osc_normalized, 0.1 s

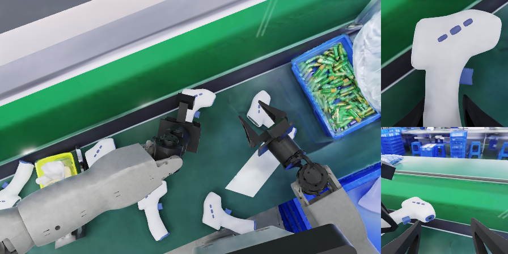R 396 -129 196, 90 38 -19, 38 -92 -2, 58. L 423 29 102, 38 -29 -88, -49 -87 8, 41. Camera 245 62 1303, 14 -4 -99, -26 -96 0

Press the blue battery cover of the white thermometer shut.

[0.000, 0.007, -0.001, 0.004, -0.001, 0.003, -0.30, -0.033, 0.038, -0.048, 0.019, -0.013, 0.006, 1.00]
